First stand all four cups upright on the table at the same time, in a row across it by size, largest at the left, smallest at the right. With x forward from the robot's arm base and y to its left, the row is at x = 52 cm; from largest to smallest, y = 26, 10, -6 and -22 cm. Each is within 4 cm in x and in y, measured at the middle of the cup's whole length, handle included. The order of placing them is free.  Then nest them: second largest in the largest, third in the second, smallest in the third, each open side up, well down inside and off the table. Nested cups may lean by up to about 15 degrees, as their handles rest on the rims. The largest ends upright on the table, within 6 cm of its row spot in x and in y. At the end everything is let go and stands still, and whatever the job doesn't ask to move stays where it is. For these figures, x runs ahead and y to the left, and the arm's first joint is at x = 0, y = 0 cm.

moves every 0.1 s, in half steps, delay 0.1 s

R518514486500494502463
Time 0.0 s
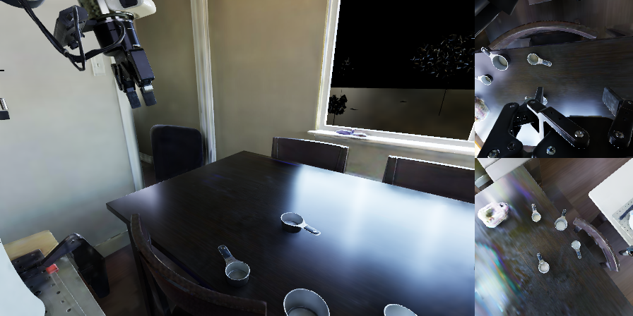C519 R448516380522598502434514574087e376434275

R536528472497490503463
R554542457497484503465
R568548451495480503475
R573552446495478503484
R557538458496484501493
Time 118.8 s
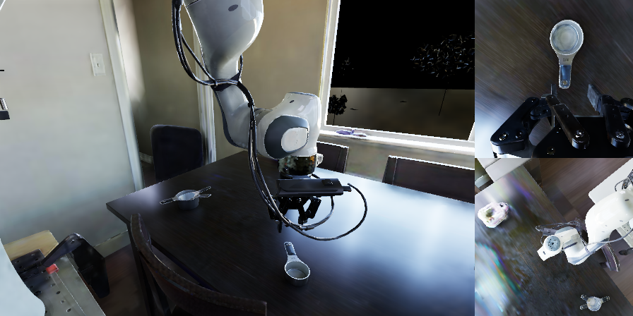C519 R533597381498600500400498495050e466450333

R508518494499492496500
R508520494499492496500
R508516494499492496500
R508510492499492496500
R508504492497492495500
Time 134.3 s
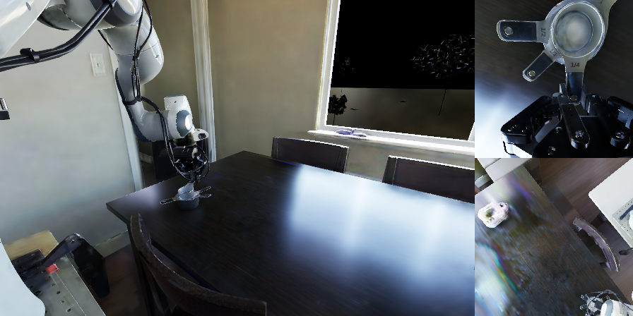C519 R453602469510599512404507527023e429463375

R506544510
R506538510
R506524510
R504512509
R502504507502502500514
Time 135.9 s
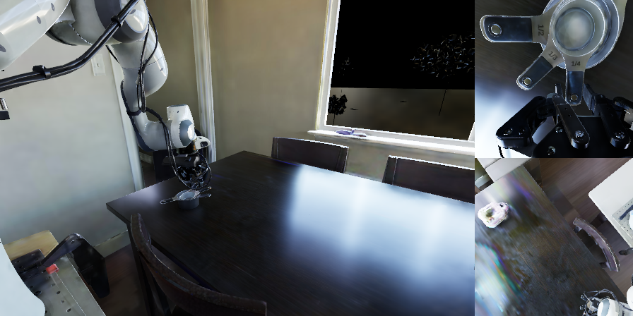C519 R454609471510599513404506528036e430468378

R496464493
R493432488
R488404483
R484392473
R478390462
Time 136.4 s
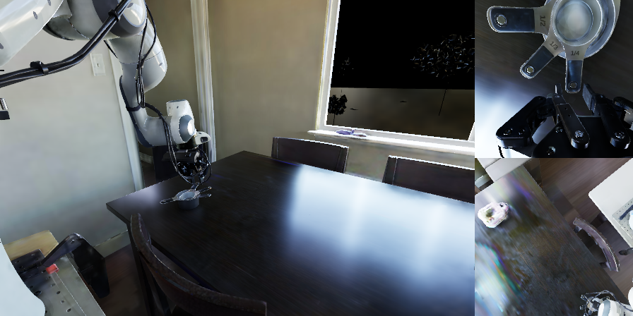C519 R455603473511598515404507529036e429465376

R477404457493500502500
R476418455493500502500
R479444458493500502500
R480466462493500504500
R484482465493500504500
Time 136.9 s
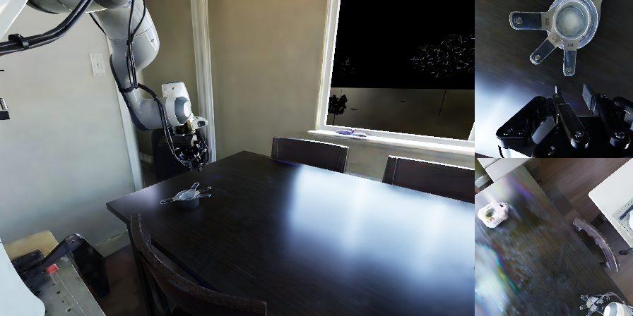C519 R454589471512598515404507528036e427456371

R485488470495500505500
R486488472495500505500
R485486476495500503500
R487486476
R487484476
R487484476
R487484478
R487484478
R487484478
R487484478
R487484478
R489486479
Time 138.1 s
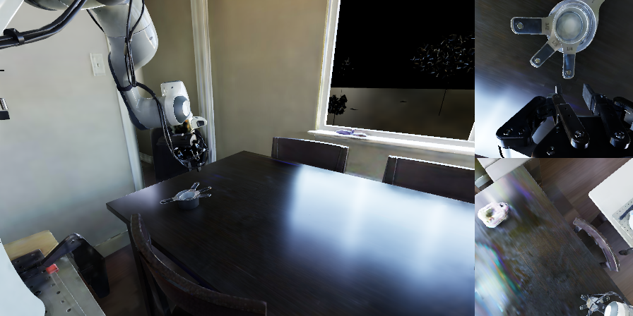C519 R453589470512598514404507528036e427454370

R492488484
R497494489
R498498493
R499502496
hold
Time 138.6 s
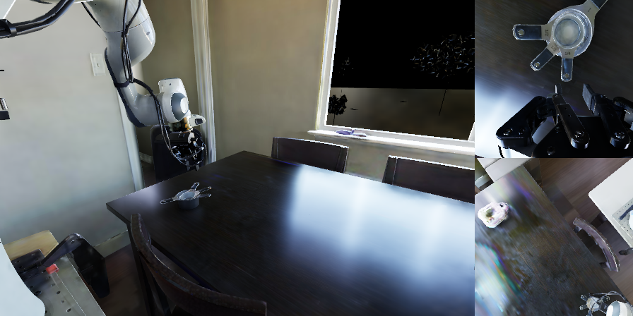C519 R452587468512598513404508528036e426452368

hold
hold
hold
hold
hold
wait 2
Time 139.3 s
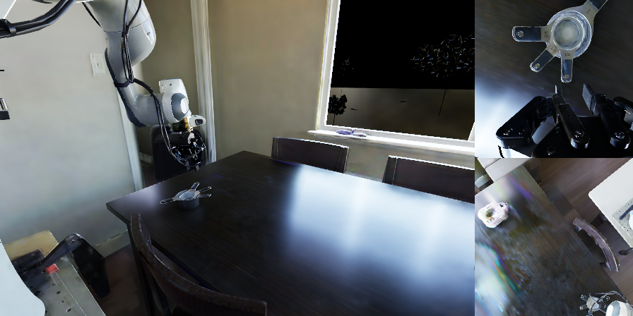C519 R452587467511599513404507529036e427452368

hold
hold
hold
hold
hold
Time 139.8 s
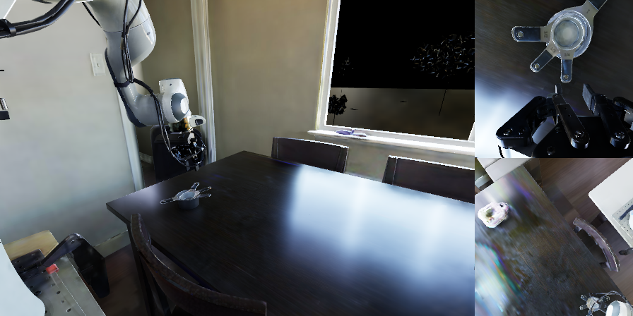C519 R452587467511599513404507529036e427452368

hold
hold
hold
hold
hold
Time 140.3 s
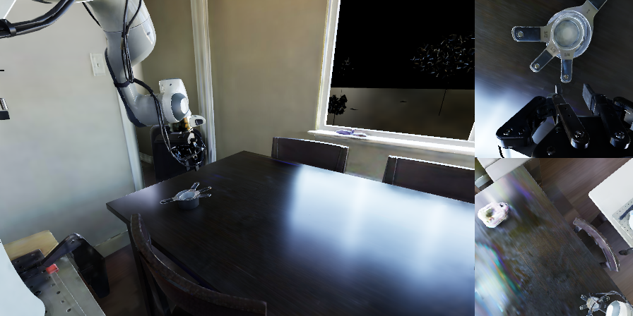C519 R452587467511599513404507529036e427452368

done
